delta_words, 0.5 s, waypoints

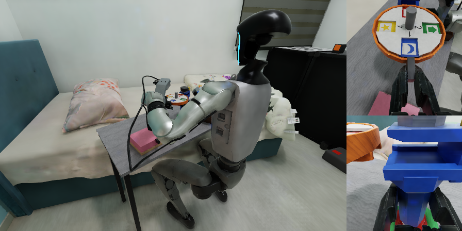R 55 380 821, -89 5 46, 46 0 89, 40. L -21 313 660, 40 51 76, 89 -2 -46, 10. Camera 563, 0 49 87, 100 0 0

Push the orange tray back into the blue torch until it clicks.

R right 0 tipaway 0 close 40 L right 6 down 3 away 9 tipaway 0 close 10
